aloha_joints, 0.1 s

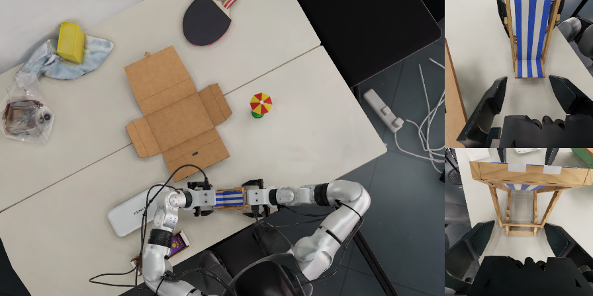R joints -55 -82 90 -28 58 -2 1, 207 -81 20, 34 68 -65, 89 -46 -3, 81. L joints -74 41 -69 22 -26 3 -67, 264 11 41, -29 -58 -76, -89 45 0, 69. Camera 223 -8 1354, 12 -7 -99, -50 -87 0
[-1.283, 0.710, -1.207, 0.376, -0.456, 0.049, -1.176, 0.84, -0.957, -1.432, 1.578, -0.493, 1.020, -0.030, 0.015, 0.98]

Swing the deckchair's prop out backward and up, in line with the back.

[-1.269, 0.692, -1.224, 0.375, -0.438, 0.055, -1.156, 0.85, -0.964, -1.394, 1.574, -0.470, 1.014, -0.017, -0.003, 1.00]
